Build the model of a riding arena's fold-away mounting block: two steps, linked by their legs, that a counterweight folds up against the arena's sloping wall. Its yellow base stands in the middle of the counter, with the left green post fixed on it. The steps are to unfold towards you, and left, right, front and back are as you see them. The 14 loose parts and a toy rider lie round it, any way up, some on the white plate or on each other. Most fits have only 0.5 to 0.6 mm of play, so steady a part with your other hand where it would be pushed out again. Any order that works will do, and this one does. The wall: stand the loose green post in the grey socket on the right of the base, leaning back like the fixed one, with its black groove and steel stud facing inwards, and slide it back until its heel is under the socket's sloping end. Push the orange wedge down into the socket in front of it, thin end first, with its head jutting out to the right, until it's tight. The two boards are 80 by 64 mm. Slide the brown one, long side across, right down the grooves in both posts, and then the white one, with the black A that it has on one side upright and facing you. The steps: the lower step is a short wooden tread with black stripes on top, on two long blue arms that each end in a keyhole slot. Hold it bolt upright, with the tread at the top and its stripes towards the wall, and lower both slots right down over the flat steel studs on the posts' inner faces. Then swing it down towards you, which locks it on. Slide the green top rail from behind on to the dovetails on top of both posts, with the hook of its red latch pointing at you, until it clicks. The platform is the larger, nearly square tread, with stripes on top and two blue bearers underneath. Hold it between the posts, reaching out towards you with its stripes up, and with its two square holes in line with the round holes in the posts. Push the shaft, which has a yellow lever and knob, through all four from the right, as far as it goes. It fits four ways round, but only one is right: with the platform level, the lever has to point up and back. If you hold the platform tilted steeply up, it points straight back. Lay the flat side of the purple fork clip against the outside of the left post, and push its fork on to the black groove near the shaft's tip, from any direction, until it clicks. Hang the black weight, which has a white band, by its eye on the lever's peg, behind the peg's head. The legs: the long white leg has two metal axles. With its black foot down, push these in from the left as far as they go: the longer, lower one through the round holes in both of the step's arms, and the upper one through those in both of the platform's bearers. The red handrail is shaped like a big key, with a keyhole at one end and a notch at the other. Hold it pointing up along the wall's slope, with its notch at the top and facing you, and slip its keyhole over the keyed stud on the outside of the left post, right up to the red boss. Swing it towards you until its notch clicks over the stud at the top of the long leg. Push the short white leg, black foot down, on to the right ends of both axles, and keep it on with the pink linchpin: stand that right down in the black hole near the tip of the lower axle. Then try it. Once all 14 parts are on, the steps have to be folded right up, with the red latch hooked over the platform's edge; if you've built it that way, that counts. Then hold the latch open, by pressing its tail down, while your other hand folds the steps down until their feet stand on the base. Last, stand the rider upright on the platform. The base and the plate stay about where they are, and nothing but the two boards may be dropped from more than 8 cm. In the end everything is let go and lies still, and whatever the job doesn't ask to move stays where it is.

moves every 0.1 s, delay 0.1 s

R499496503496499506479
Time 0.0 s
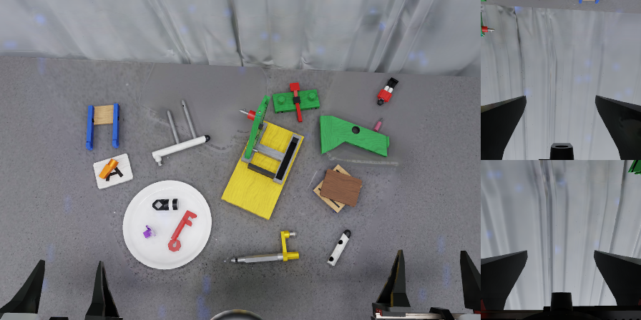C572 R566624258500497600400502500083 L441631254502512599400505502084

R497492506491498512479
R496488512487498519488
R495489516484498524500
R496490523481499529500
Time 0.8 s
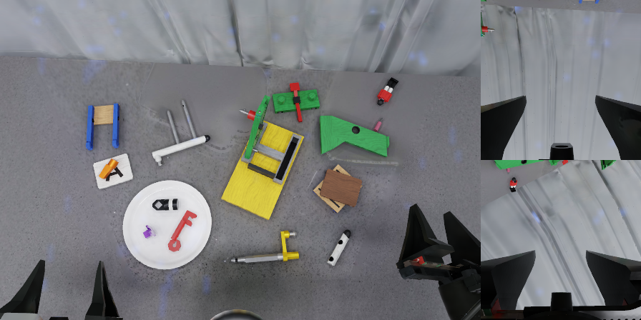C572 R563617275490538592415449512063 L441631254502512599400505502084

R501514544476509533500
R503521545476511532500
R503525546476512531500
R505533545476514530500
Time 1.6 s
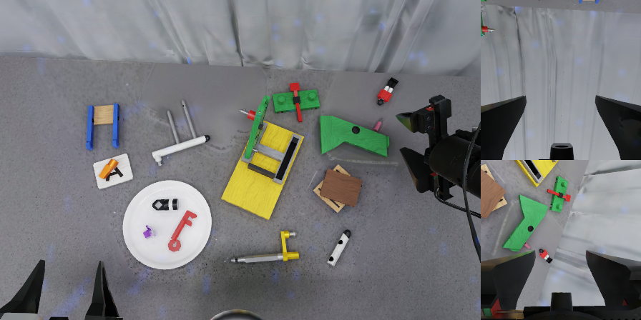C572 R566639310472574561478433571063 L441631254502512599400505502084

R508559529474519525500
R508561523475519523500
R507563518475519522500
R505560512477518520500
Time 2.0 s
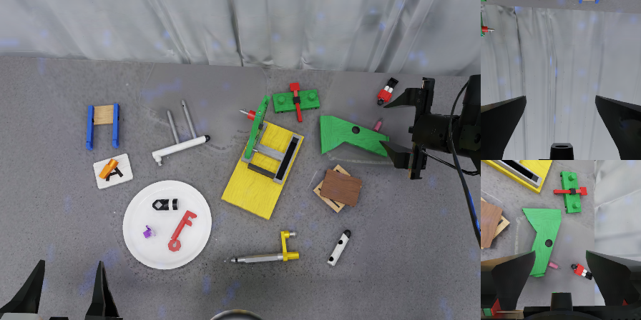C572 R569661321463582544512457590063 L441631254502512599400505502084

R504556508479516517500
R502547504483513514500
R500542502485511511500
R496532502490507507500
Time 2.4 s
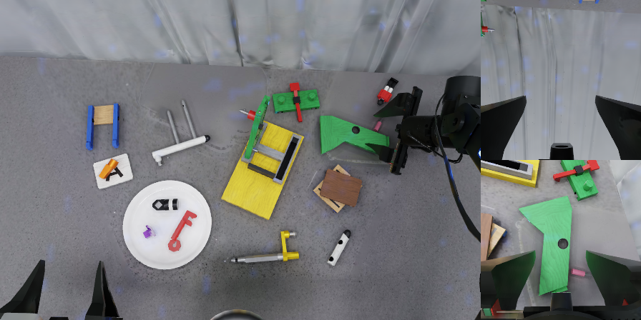C572 R570679325455583534532480592063 L441631254502512599400505502084

R493526502494503504500
R494516501497501502500
R496510499
R499507497
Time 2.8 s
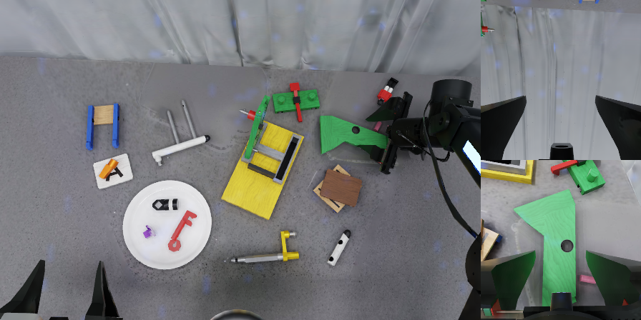C572 R568684326454583532535484592063 L441631254502512599400505502084

R499507497
R499507496
R499506496
R499505497
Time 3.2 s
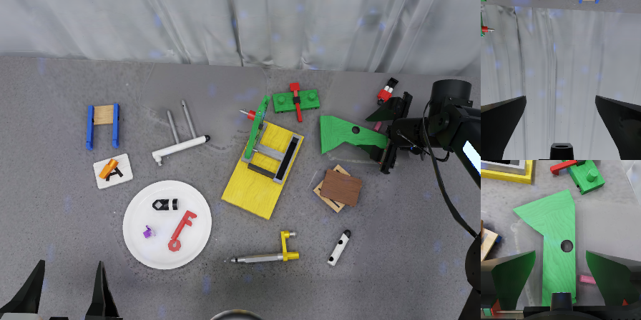C572 R568684326454583532535484592063 L441631254502512599400505502084

R500504498
R500503498
hold
hold
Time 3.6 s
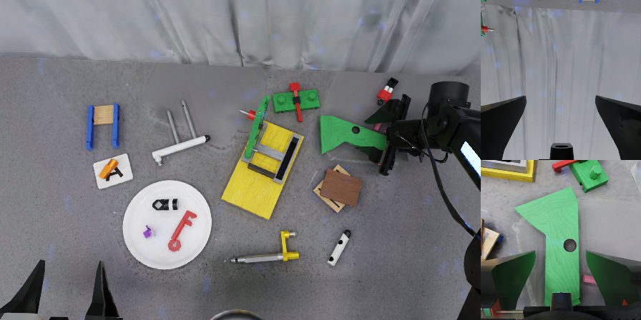C572 R568685325454583531535486592063 L441631254502512599400505502084

hold
R498505502
R497509503
R496510504
R495508505
R497505505
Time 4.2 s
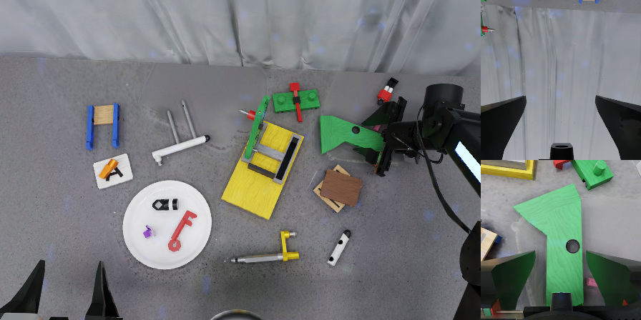C572 R567689326453583530536487593063 L441631254502512599400505502084

R497505504
R497505504
R496506504
R497505504
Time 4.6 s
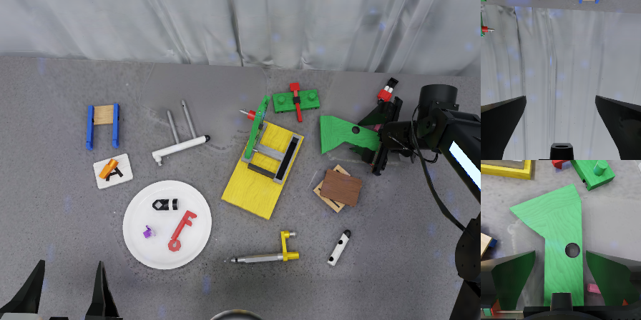C572 R566691326453583530536487593063 L441631254502512599400505502084

R499503503
R500501502
hold
hold
hold
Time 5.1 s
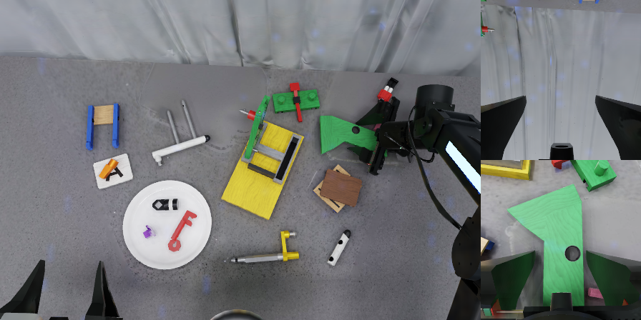C572 R565691327453583530536486592063 L441631254502512599400505502084

R500500501500500499460
R500500500500500499460
R500500500500500499460
R500500499500500500460
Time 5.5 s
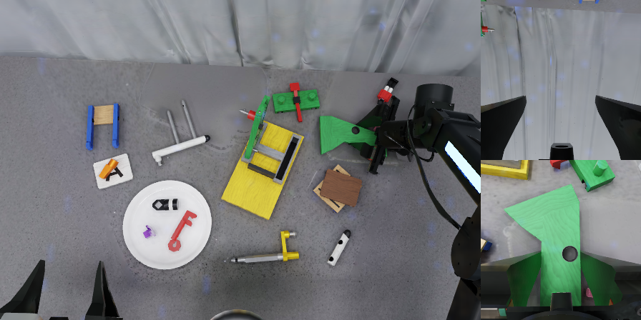C572 R565691327454583531535486592045 L441631254502512599400505502084

R500500499500500500460
R500500499500500500460
hold
hold
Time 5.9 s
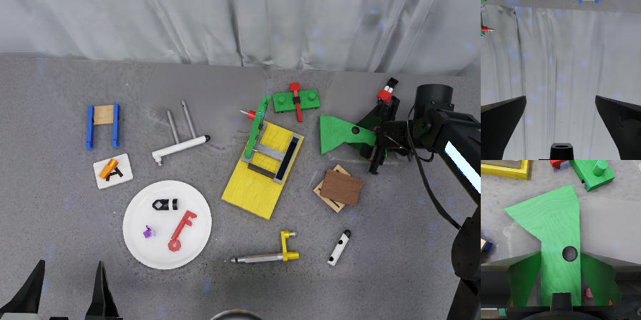C572 R565691327454583531536485592045 L441631254502512599400505502084

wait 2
R500487500
R499474500
R493470500505491499490
R487472501511482497490
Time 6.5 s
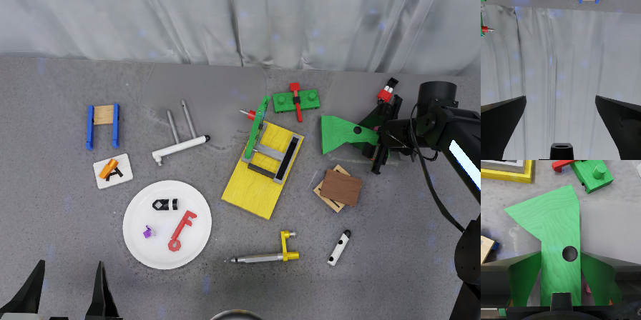C572 R565685327455584530533485593045 L441631254502512599400505502084

R478481498516472496490
R474484497519466496490
R473485497522463496490
R473484496524462496490
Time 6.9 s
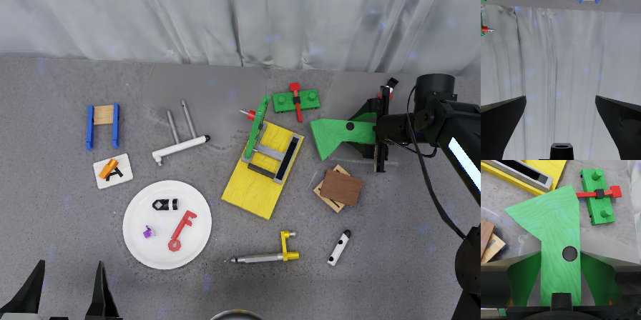C572 R557680325448581528496465594045 L441631254502512599400505502084

R473483496525462497490
R473483496525463497490
R473483495526464497490
R474483495528464498490
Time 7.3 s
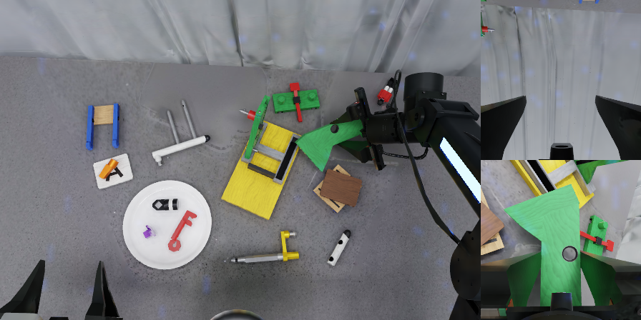C572 R548676322440576525456443569045 L441631254502512599400505502084

R474482495529464498490
R474482495529465499490
R474481494530466499490
R474481494531466500490
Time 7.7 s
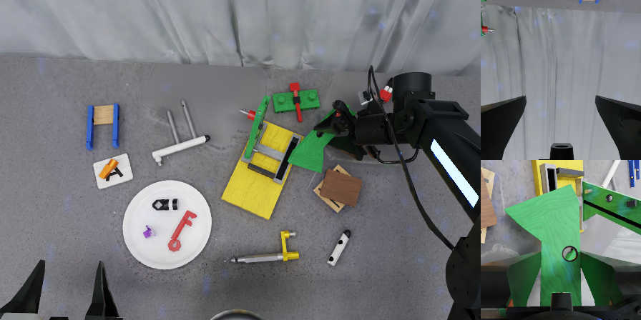C572 R539671319432570521434429524045 L441631254502512599400505502084

R475481494532466500490
R475480494533467501490
R475480492533468502490
R476479493533468503490
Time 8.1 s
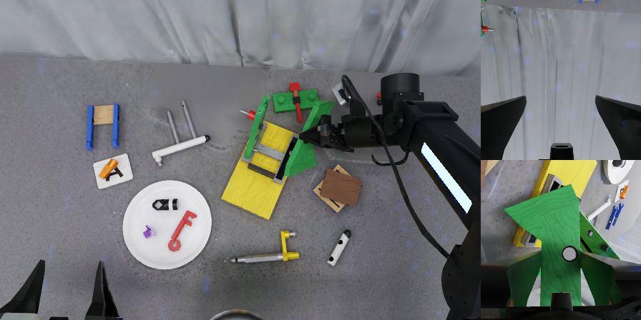C572 R531667315425564516434431471045 L441631254502512599400505502084

R478480494532471503490
R479481493530473503490
R483485495524479504490
R486490497520483504490
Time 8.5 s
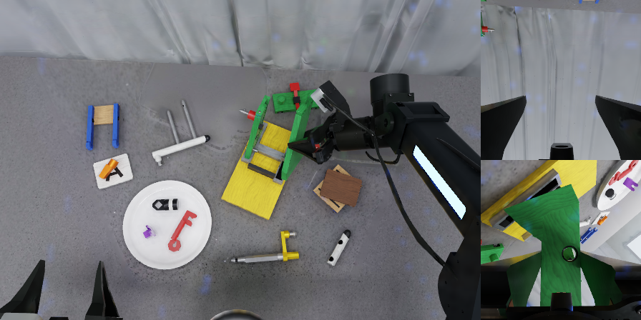C572 R524663312420559511451447431045 L441631254502512599400505502084

R491501499512490504490
R494509502507495504490
R496506502504497504490
R497498502503498504490
